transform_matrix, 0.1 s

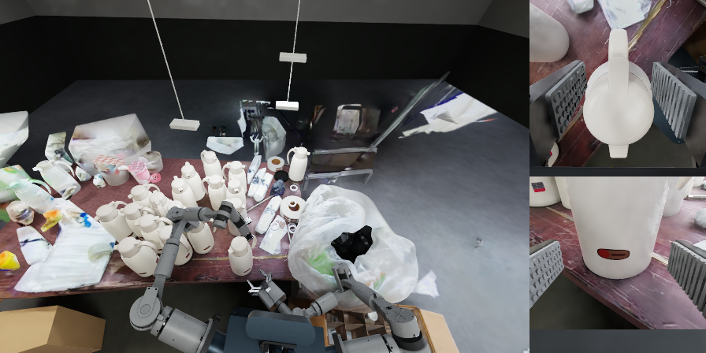R 281 99 113, 65 66 -38, 71 -70 0, 78. L 404 157 343, 17 -16 -97, -71 -71 -1, 50. Camera -66 45 1271, 69 5 -73, 10 -99 3
right matrix: 0.269 0.711 0.650 0.281 0.266 -0.703 0.660 0.099 0.926 -0.004 -0.378 0.113; gripper: 0.078
left matrix: 0.684 -0.709 0.172 0.404 -0.691 -0.706 -0.155 0.157 0.232 -0.013 -0.973 0.343; gripper: 0.050

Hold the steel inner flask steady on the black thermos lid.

right matrix: 0.269 0.711 0.650 0.281 0.266 -0.703 0.659 0.099 0.926 -0.004 -0.378 0.113; gripper: 0.080
left matrix: 0.690 -0.702 0.178 0.402 -0.683 -0.712 -0.162 0.158 0.240 -0.010 -0.971 0.360
